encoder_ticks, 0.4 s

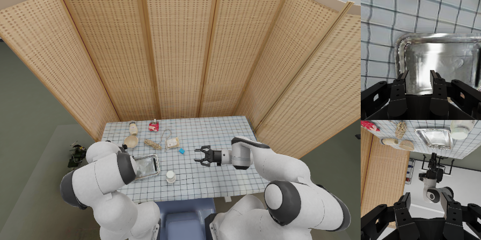R joints 41 -17 -53 -161 77 109 -26, 360 -79 263, 15 98 -16, -97 11 -22, 50. L joints 19 3 4 -154 -25 155 -14, 377 401 80, 7 -15 -99, 25 -95 17, 35. Camera -69 43 1153, 63 -2 -78, -1 -100 1
2514,1853,1450,216,2920,3286,1752,50,2267,2087,2098,296,1768,3815,1891,35

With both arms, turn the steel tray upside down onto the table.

2514,1853,1450,216,2920,3286,1752,50,2299,2050,2135,291,1828,3758,1906,35
